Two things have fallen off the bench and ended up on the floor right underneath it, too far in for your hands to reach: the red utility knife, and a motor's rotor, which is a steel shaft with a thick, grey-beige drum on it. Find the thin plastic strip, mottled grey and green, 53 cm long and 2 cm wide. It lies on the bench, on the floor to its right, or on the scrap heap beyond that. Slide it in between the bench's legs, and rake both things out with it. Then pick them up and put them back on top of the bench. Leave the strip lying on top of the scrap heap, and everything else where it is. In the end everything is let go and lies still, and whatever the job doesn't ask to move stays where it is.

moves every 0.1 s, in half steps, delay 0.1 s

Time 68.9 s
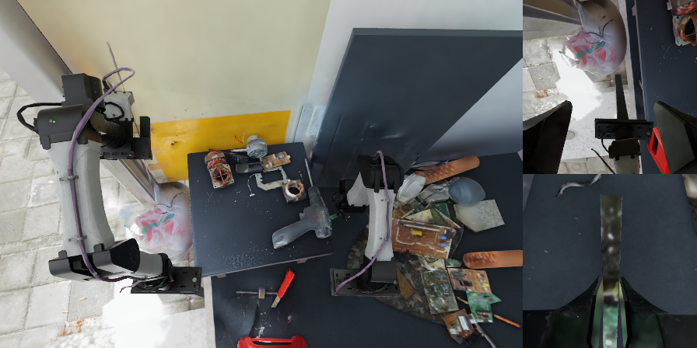C562 R605786356547583530543508410017 L420652341500589546600500500087

R627412473491526477490
R619426468493522483490
R606438466494516485490
R594448466496512488490
R565460476497506490490
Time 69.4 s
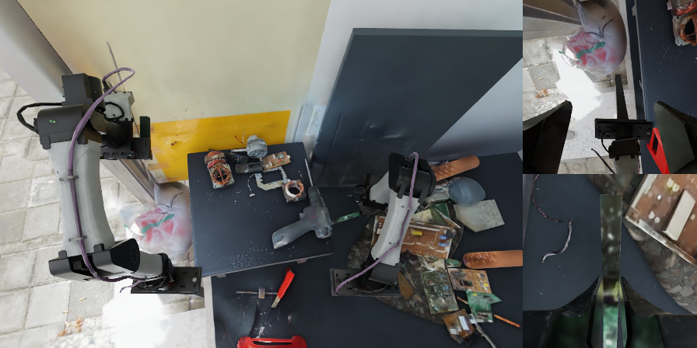C562 R626776350555581518529502404017 L420652341500589546600500500087

R568460480499506492490
R572458481501508494490
R583454476501510494490
R570460482503508495490
R566462482501506496490
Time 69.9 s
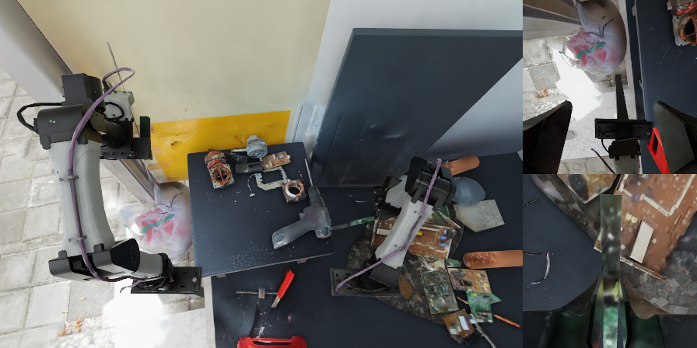C562 R640771343558580511520500402017 L420652341500589546600500500087

R566462480502504498490
R579458476502508498490
R569458486504506497490
R571460487506504497490
R575460489506504497490
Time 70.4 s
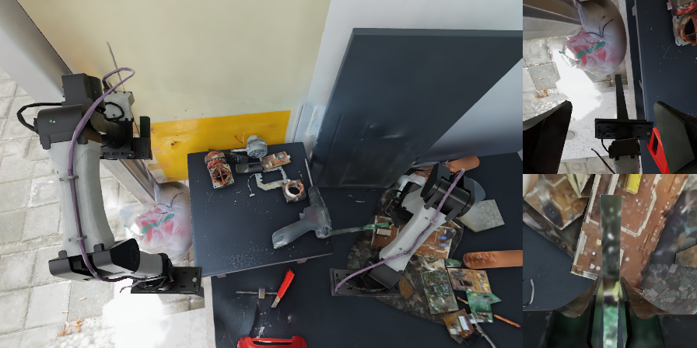C562 R650769335557582505513497401017 L420652341500589546600500500087

R589458485508506497490
R576460493507504495490
R573464489508502497490
R572470483506502497490
R583472474506502499490
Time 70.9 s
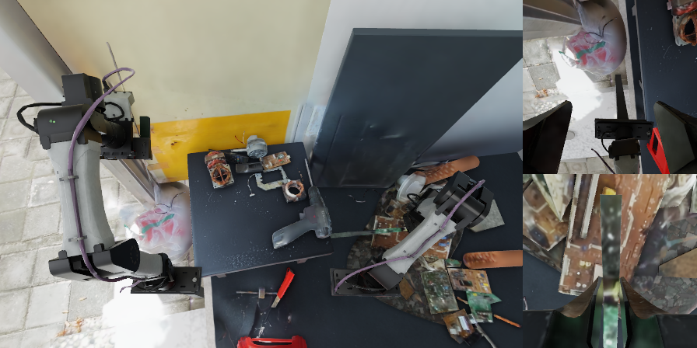C562 R661768328554584502507498400017 L420652341500589546600500500087

R572472481506502497490
R567480476504500499490
R562490471504500501490
R569498459505500503490
R557500463
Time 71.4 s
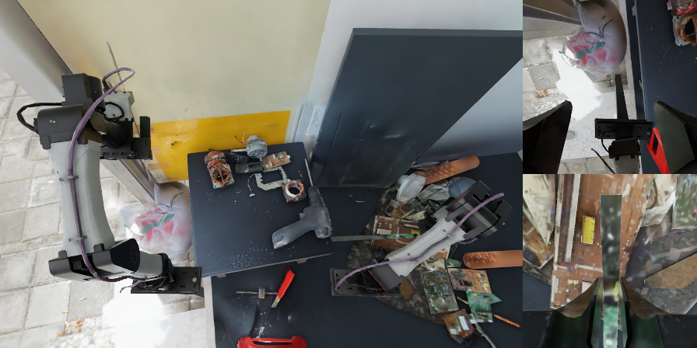C562 R674766320553585501502500400017 L420652341500589546600500500087

R550510458501500506490
R548518456499498508490
R557522449501498510490
R550516454501498506490
R548516453501498506490
